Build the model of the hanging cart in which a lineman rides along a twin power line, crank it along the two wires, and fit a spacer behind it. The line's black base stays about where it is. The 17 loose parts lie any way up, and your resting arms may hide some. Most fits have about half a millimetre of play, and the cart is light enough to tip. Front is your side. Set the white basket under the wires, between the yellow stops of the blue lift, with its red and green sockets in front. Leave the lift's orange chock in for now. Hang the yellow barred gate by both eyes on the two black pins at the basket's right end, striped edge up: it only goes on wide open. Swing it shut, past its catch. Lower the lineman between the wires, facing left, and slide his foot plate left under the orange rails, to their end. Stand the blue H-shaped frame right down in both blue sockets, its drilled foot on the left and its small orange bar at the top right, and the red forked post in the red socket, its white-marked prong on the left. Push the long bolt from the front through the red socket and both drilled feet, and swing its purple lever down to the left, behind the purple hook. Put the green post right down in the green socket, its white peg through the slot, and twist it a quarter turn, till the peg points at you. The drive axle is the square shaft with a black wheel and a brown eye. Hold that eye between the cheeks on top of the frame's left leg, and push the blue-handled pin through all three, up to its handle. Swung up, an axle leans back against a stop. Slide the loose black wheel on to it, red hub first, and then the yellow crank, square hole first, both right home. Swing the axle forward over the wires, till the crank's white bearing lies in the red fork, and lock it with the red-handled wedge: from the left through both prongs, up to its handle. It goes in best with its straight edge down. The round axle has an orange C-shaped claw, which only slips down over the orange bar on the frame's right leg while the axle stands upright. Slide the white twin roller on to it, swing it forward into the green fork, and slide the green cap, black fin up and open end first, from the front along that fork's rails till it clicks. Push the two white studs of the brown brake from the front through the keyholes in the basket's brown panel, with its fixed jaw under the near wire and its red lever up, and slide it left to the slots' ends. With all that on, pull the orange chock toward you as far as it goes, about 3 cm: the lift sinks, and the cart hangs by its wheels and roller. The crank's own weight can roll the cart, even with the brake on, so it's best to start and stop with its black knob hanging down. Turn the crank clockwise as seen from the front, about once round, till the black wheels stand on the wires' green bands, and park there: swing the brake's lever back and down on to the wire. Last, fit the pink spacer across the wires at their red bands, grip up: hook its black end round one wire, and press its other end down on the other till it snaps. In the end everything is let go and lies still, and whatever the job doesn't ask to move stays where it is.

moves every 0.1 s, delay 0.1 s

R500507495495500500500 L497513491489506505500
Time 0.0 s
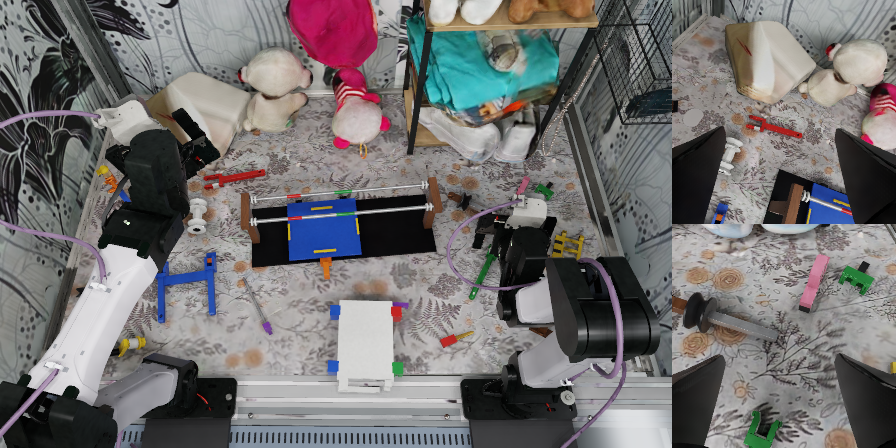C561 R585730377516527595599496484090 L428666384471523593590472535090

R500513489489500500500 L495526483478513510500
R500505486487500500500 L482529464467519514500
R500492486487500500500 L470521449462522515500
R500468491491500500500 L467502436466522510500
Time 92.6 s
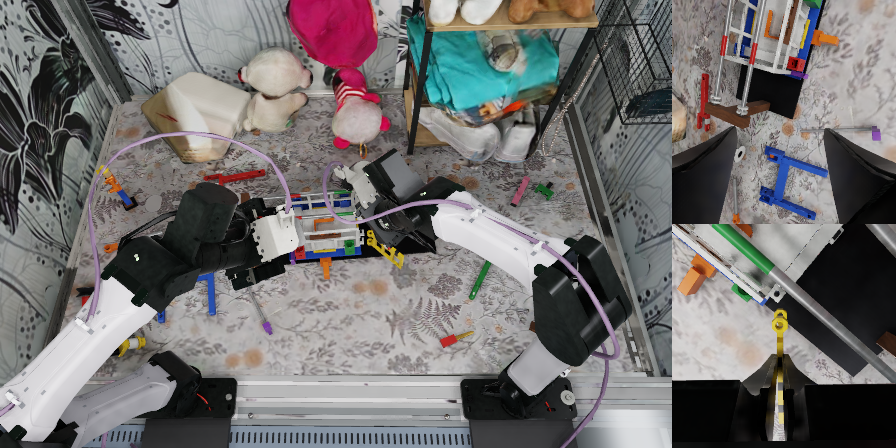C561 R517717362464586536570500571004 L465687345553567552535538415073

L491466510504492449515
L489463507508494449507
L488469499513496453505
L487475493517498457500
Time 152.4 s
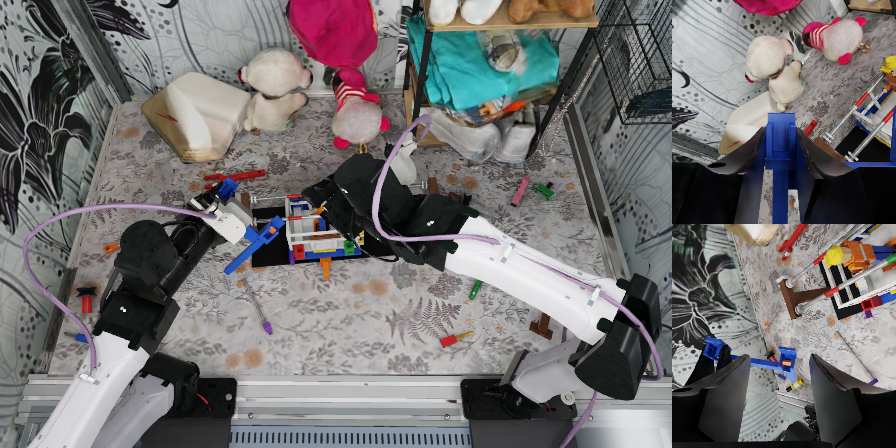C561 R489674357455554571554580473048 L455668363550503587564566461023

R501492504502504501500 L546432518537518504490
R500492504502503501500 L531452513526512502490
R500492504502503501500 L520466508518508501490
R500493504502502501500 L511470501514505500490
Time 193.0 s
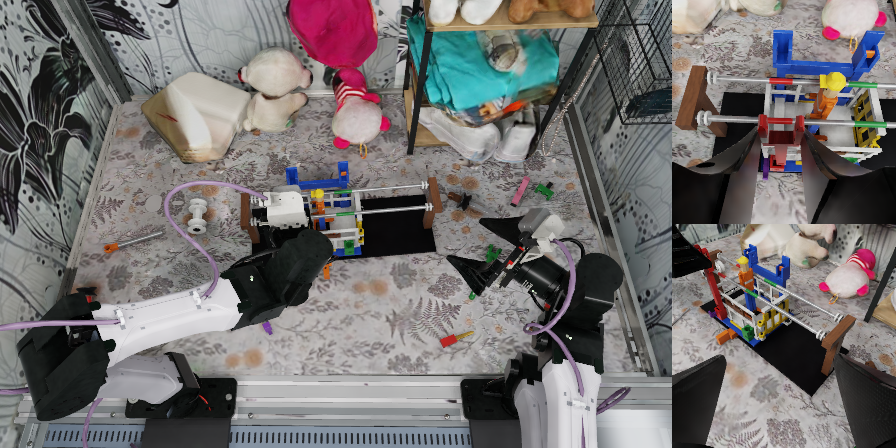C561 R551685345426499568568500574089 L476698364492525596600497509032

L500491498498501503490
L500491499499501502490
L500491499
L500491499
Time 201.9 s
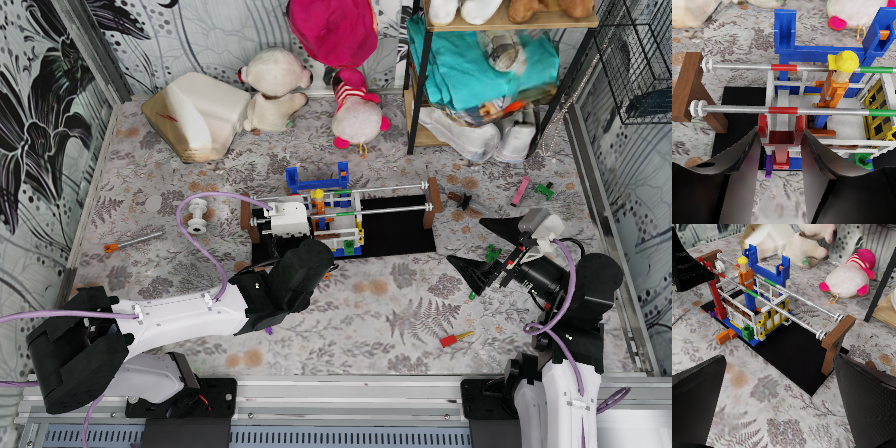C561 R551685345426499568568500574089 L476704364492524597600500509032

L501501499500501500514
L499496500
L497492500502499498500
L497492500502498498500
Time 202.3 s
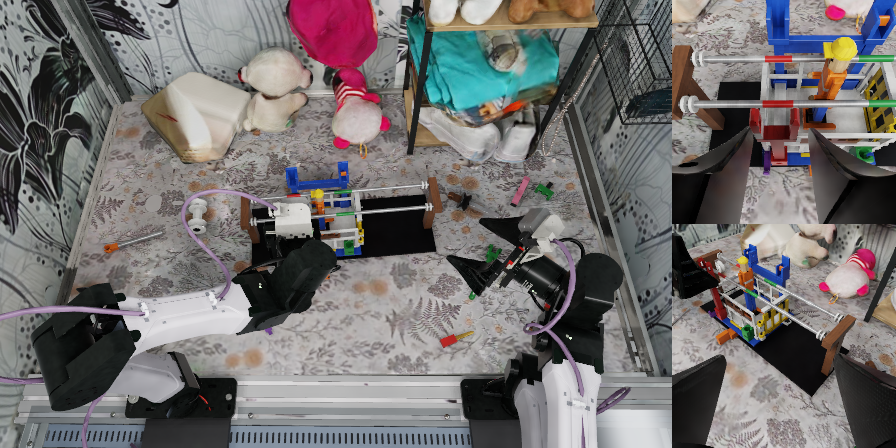C561 R551685345426499568568500574089 L477707363493527596600502506045

L497493500502499498500
L496493498502498499500
L494494496501498500500
L493496491500497502500
L492497487499497504500
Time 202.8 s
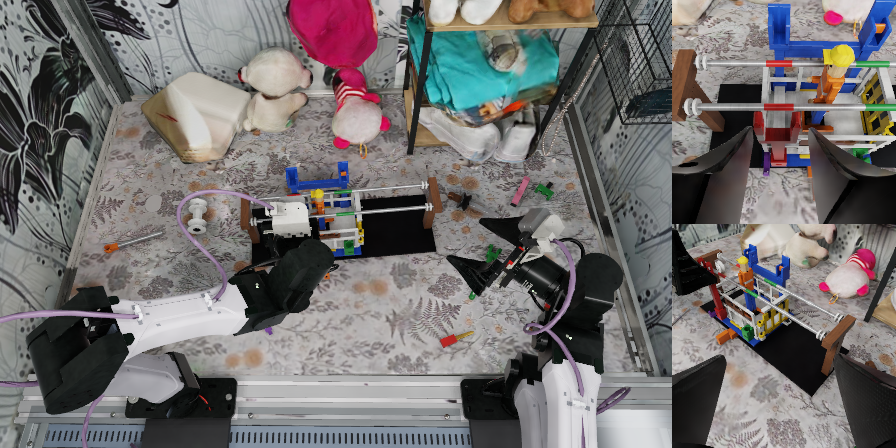C561 R551685345426499568568500574089 L476705363494526596600500506045

L493495484499497504500
L494491484500497503500
L494489484500496500500
L495487484501495498500
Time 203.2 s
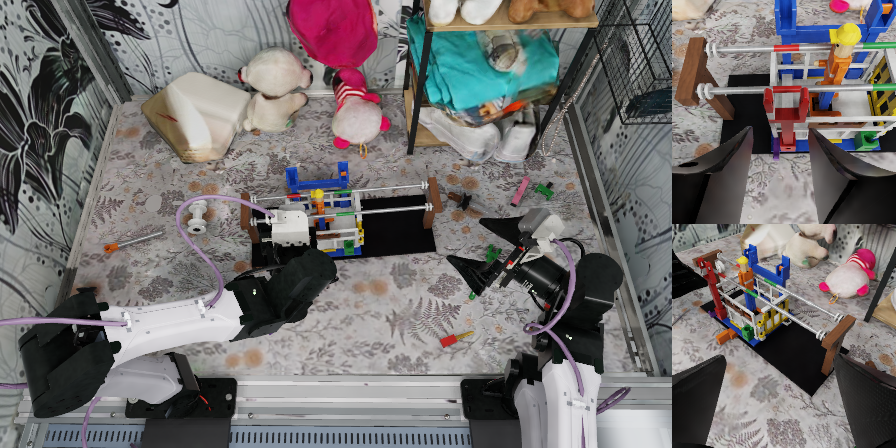C561 R551685345426499568568500574089 L475705358493528596600505506045

L493491479499495497500
L489497473496495497500
L483511459487496495500
L478522448478497493500
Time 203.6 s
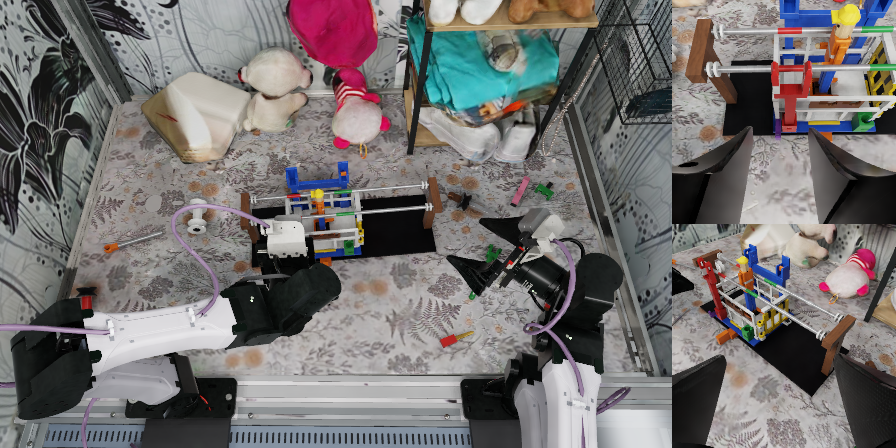C561 R551685345426499568568500574089 L474705351493532595600502506045

L471530438470491490510
L466535432464485489510
L466536433465474492515
L466535436467466496509
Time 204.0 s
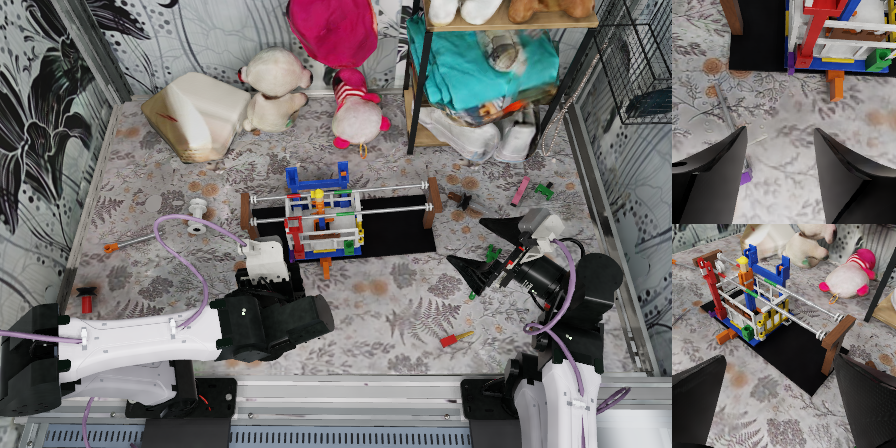C561 R551685345426499568568500574089 L469712334494555583599493511056

L474530450477467501511
L481524463487470504506
L488515476494479504505
L495508485497487504500
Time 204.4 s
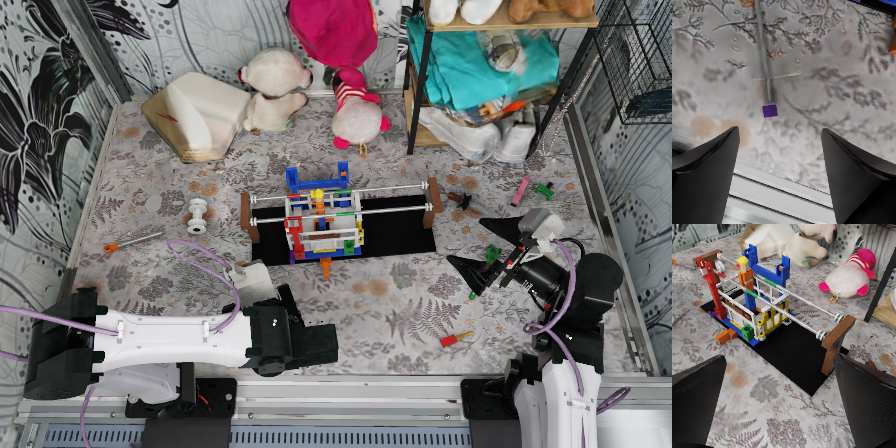C561 R551685345426499568568500574089 L464721320477572565593497537068

L496502492499493503500
L496498496499496504500
L495497497499498504500
L495497498499498505500
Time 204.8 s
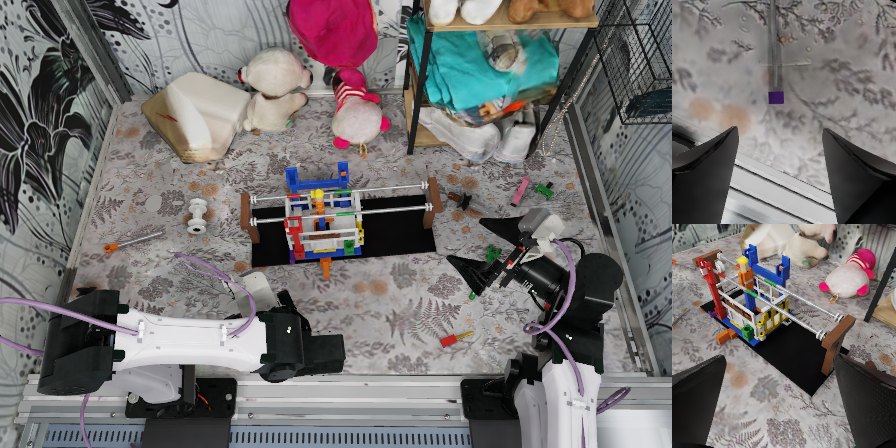C561 R551685345426499568568500574089 L465723318473574562590496544069

L494497498500499505500
L494497499500499506500
L494498499500499505500
L495498499500499504500
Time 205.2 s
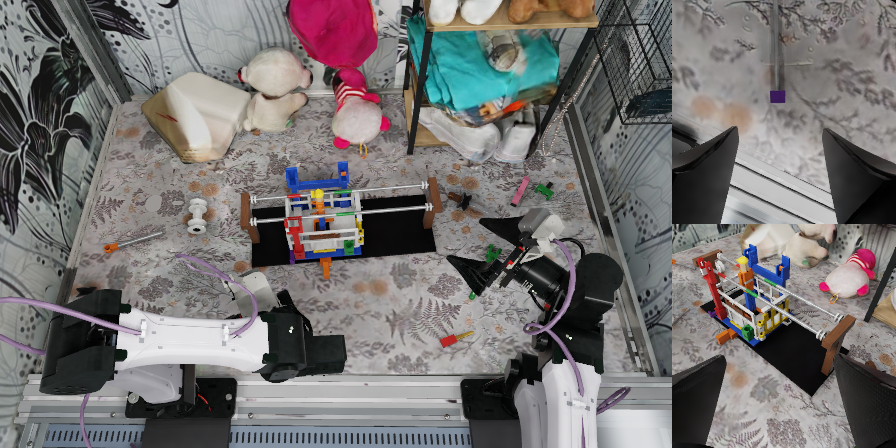C561 R551685345426499568568500574089 L464723318471573562589498545069

L497499500
hold
hold
hold
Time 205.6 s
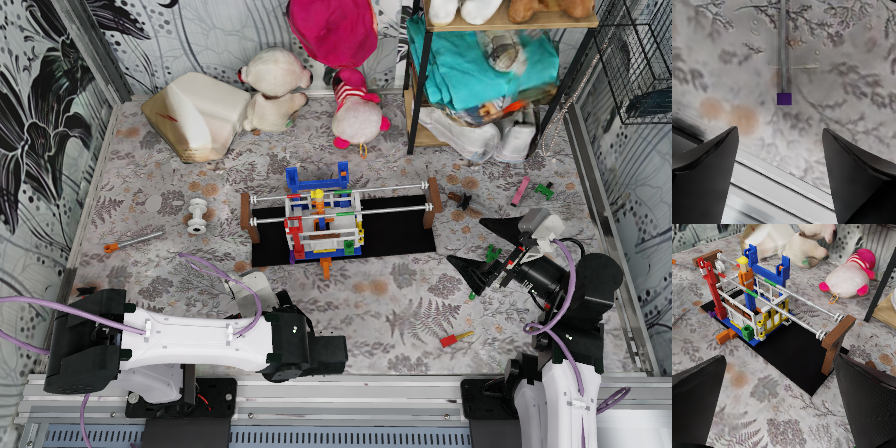C561 R551685345426499568568500574089 L463723317468572561589500545069

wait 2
R503499511496506503500 L504506492489503497500
R506499521493513505500 L508511485478504494500
R498500534485517507500 L516507485466509483500
R491498542481520509500 L524500489459513472500
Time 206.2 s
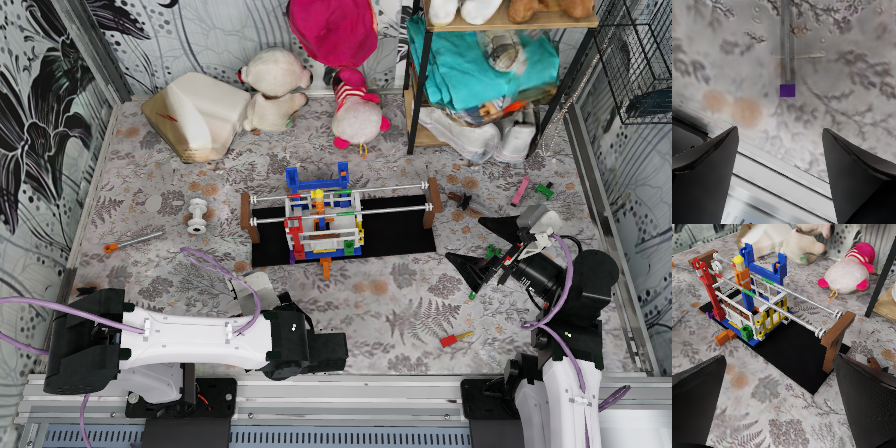C561 R551687347429501570570505571089 L464724315470579554590504544069

R478498542479519507500 L528483501467523461500
R473501541480520504500 L529472509478532455500
R466506532484520501492 L523460520498540454500
R462508525487520499492 L519450529514543455500
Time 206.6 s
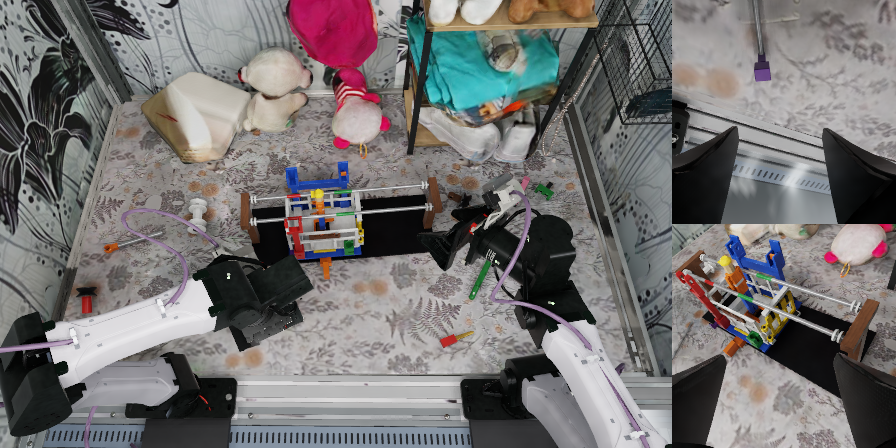C561 R539692356434517573574525562088 L467718319504596529591484539069

R457510515491520497490 L510443534531544462508
R454506510495520497495 L504438536543543468508
R451504502499519496492 L496438533553540478512
R449504497502519497495 L490438531559537486507
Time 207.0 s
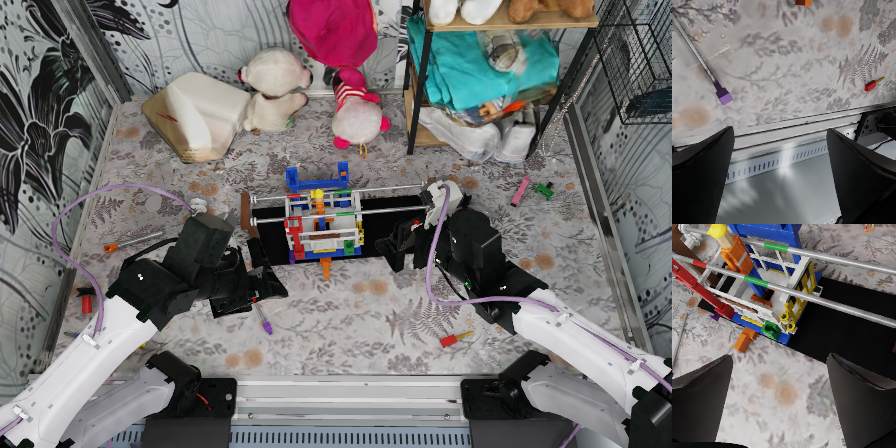C561 R521703355441536573581527552077 L465702329546579542585447507077

R449502489506518498494 L486439526563533495510
R448499484509517500500 L484438524566530502506
R450498478511516501500 L482440521566526510506
R450497474512515502500 L481440520566522516500
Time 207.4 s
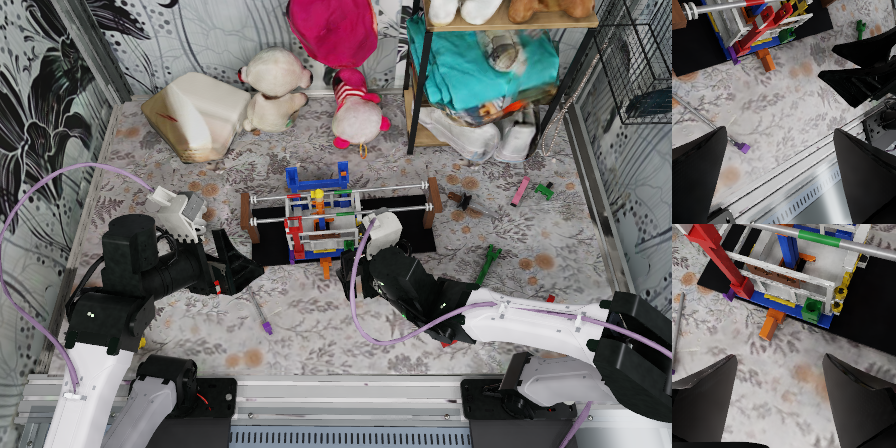C561 R502714345450544575586516548070 L457686336560547564578450463088

R452497468514514504500 L481449519557515519500
R453498464515513504500 L481456519550510520500
R454500459515511505500 L488470516536507515500
R454500457516509505500 L492482514524505510500
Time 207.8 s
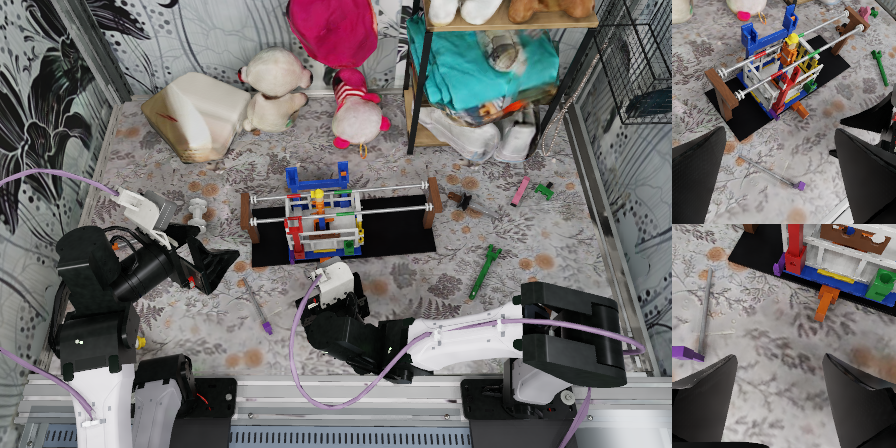C561 R486721330455540580588505548070 L449673341560524577580484442089

R455500463513506506500 L498488510516505507500
R456501469511503506500 L499490507513504505500
R466496487507504507500 L500492506511503504500
R475491501505505507500 L500493506510503503500
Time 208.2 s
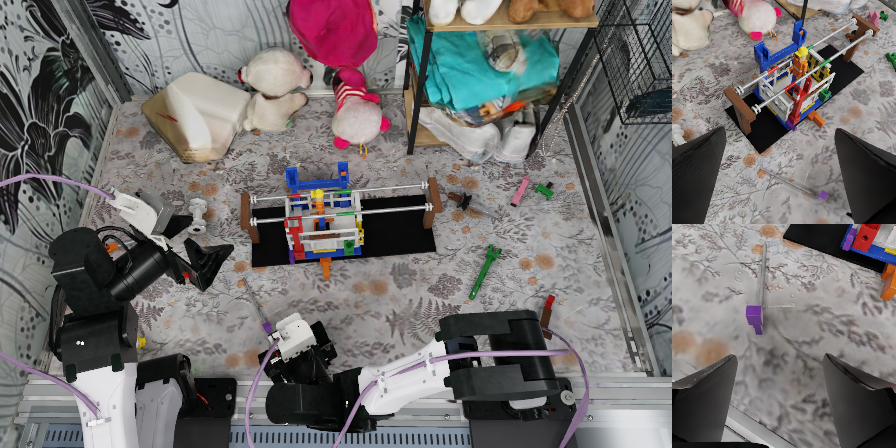C561 R472728314453533582586498551070 L447671343560519578580493440089

R486486507504505506500 L500494505509503503500
R491483507503505506500 L500494505509503503500
R495485508503505505500 L500493504508503503500
R497486507503505504500 L500492503507502502500
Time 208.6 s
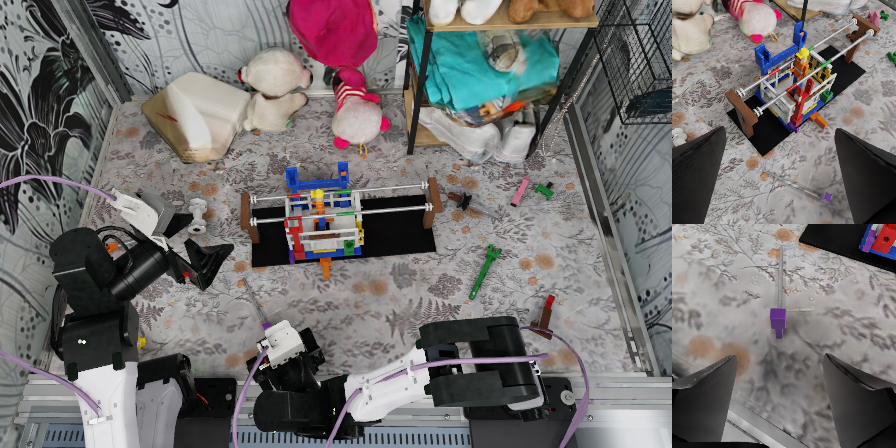C561 R467728314452530583587500550070 L447671344561518577579496439089

R497487507503504503500 L500492502506501501500
R497488507503504503500 L500495502504500501500
R498489506502504503500 L500497501
R499493505502503502500
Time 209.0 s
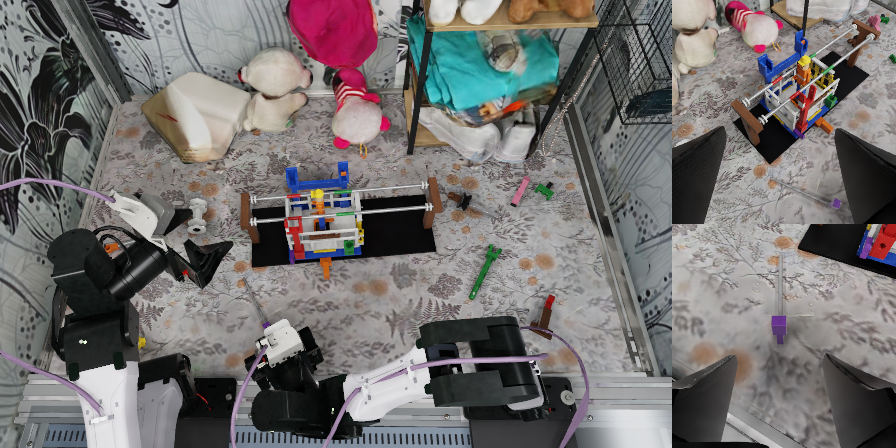C561 R467726314453528584588501548070 L447669344562514577578501437089

R500497503
hold
hold
hold
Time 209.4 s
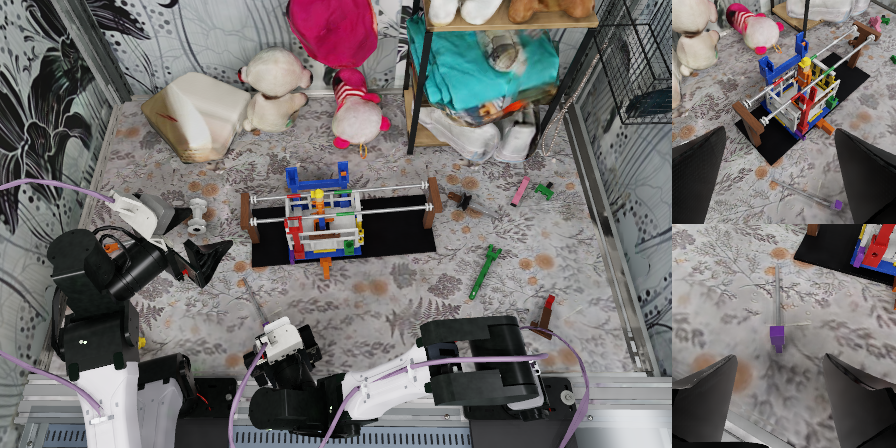C561 R466725315455526585589502546070 L447669344562514577578501437089

hold
hold
hold
hold
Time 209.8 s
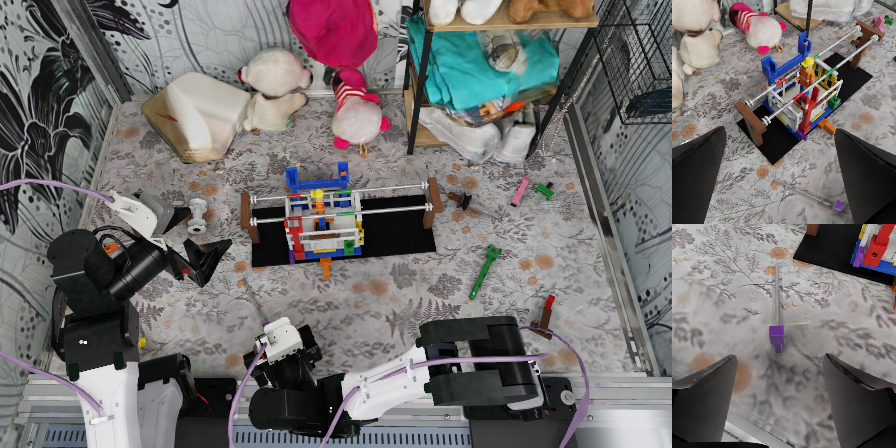C561 R467725315455526585589501546070 L447669345561514578579502438089

hold
R495499501499499503485
R489498503499499507485
R486505509500499507466
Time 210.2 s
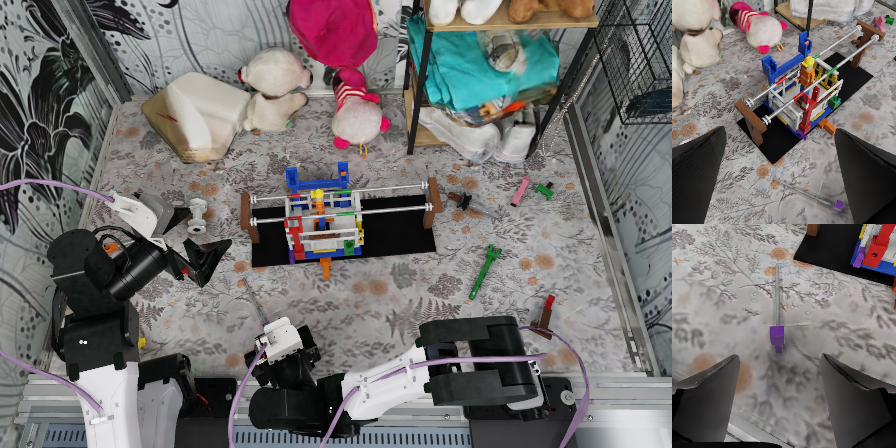C561 R466725316455526586589502546061 L447669345561514578579501439089

R485512513500499506475
R488517514500498501483
R491517513500498498500
R492510507499497499500
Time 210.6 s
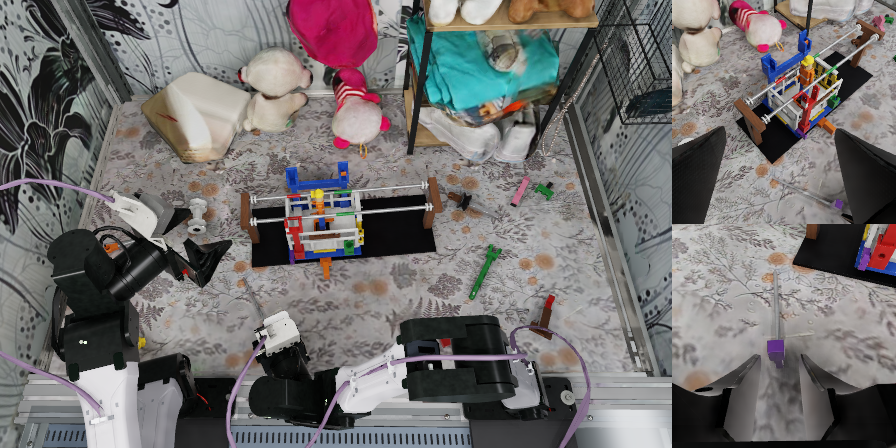C561 R464730321456523587590504544031 L447670345561515578579501439089

R491504503499497500500
R492501499499497501500
R493499498499497501500
R495500497499497501500
